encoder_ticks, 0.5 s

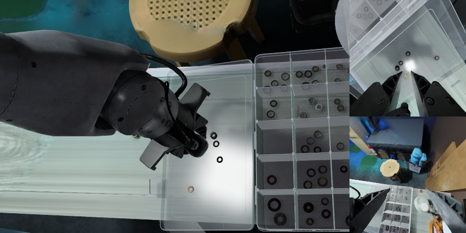R joints -36 -28 47 -122 145 48 -80, 454 -191 297, 54 11 -83, 15 -99 -4, 82. L joints 156 95 -105 -97 -65 -4 -15, 357 53 30, 0 -16 -99, -82 57 -9, 19. Camera 152 -187 866, 27 31 -91, 9 -95 -29
1641,1733,2581,664,3700,2598,1137,82,3827,3131,854,939,1307,2007,1880,19

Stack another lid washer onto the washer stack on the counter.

1641,1733,2581,664,3700,2598,1137,82,3843,3134,855,951,1308,2008,1882,20
